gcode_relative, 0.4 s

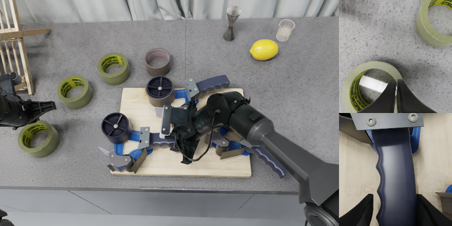R 269 19 59, 2 51 -86, 100 -8 -3, 41. L 314 394 115, 37 11 -92, 30 -95 0, 0. Camera -3 -19 722, 47 7 -88, 3 -100 -7

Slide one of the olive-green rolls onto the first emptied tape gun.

T1 G91 G1 X0.0 Y0.0 Z0.0 A0.0 B0.0 C0.0 S25.2
T2 G91 G1 X-31.5 Y22.1 Z-6.9 A0.0 B0.0 C6.1 S17.0
